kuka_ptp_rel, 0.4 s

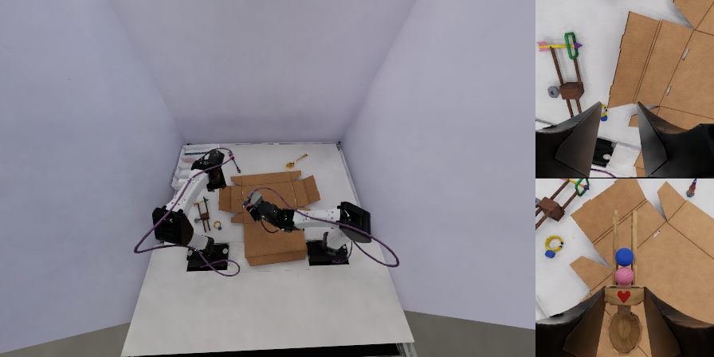R joints 72 86 45 15 22 8, 183 77 143, 61 68 -41, 75 -66 4, 40. L joints -15 85 75 -63 -14 -30, 288 256 168, 34 17 -92, 32 -95 -6, 39. Camera -167 16 957, 54 -3 -84, -3 -100 1

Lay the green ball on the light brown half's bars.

R: GRIP(0.0)
L: PTP_REL {A1 8.57, A2 -0.19, A3 -4.29, A4 9.11, A5 3.99, A6 10.10}
L: GRIP(44.0)
